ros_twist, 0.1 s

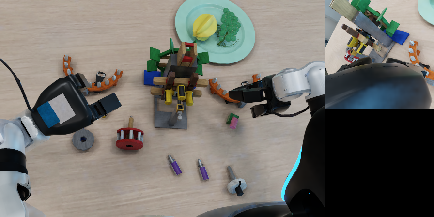R 327 -98 112, 25 81 -54, 53 -58 -62, 25, tips -34 68 133, -34 99 125, -59 42 53. L 256 207 184, 35 -59 -73, -1 -78 62, 27, tips 25 66 118, 26 101 121, 54 44 49. Camera 6 210 728, 41 -20 -89, -6 -98 19

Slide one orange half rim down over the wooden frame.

right_twist: {linear: {x: 0.037, y: -0.037, z: -0.021}, angular: {x: -0.55, y: -0.23, z: 0.33}}
right_gripper: {position: 0.024}
right_thumb: {thumb_x: 0.000, thumb_y: 0.000, thumb_z: 0.000}
right_index: {index_x: 0.000, index_y: 0.000, index_z: 0.000}
right_middle: {middle_x: 0.000, middle_y: 0.000, middle_z: 0.000}
left_twist: {linear: {x: 0.000, y: 0.000, z: 0.000}, angular: {x: 0.00, y: 0.00, z: 0.00}}
left_gripper: {position: 0.032}
left_thumb: {thumb_x: 0.000, thumb_y: 0.000, thumb_z: 0.000}
left_index: {index_x: 0.000, index_y: 0.000, index_z: 0.000}
left_middle: {middle_x: 0.000, middle_y: 0.000, middle_z: 0.000}
